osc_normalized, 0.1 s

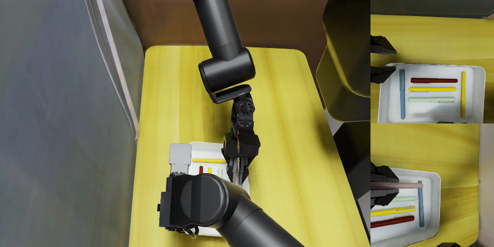R 239 152 89, 3 58 -81, 100 -7 0, 12. L 394 247 111, -1 -20 -98, -100 7 -1, 21. Camera 384 476 854, -1 -55 -84, -100 3 0

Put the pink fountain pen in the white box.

[0.003, -0.006, -0.071, 0.000, 0.004, -0.006, 1.00, 0.000, 0.000, 0.000, 0.000, 0.000, 0.000, 0.57]
